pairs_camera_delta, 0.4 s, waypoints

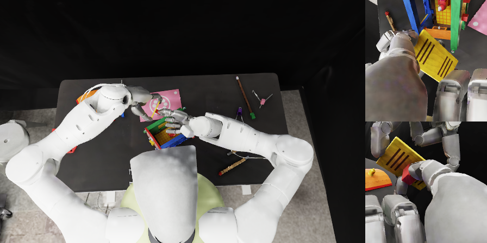R -99 -39 1028, -95 -27 -17, 25 -32 -91, 10, tips -37 -83 195, -35 -100 194, -20 -74 103, 1 -77 96, 20 -84 87. L -126 -45 1028, 26 50 83, 34 -85 41, 70, tips -54 54 203, -55 139 203, -20 74 102, 0 76 96, 18 82 86. Camera 1217, 1 -33 -94

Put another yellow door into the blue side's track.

R: position x=+0 y=+1 z=-1 rotation rx=-0.5 ry=+0.5 rz=+0.1 grip=-10 index index_x=+0 index_y=+0 index_z=+0 middle middle_x=+0 middle_y=+0 middle_z=+0 | L: position x=+0 y=+0 z=+0 rotation rx=+0.5 ry=-0.7 rz=-0.3 grip=+20 thumb thumb_x=-4 thumb_y=-10 thumb_z=-1 index index_x=-3 index_y=+7 index_z=-1 middle middle_x=+0 middle_y=+0 middle_z=+0
